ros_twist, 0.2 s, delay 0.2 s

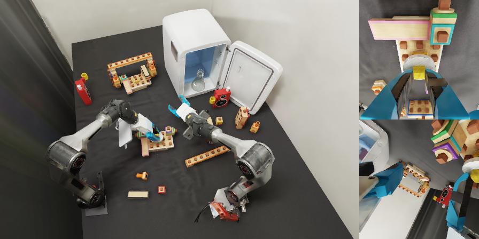R 441 -57 135, 75 29 -60, -60 67 -43, 55. L 277 40 89, 3 -35 -94, 99 12 -1, 19. Camera -191 -45 1030, 51 -3 -86, -3 -100 1

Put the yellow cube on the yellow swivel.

right_twist: {linear: {x: 0.000, y: 0.000, z: 0.000}, angular: {x: 0.00, y: 0.00, z: 0.00}}
right_gripper: {position: 0.055}
left_twist: {linear: {x: -0.001, y: -0.002, z: -0.010}, angular: {x: 0.00, y: 0.00, z: 0.00}}
left_gripper: {position: 0.000}
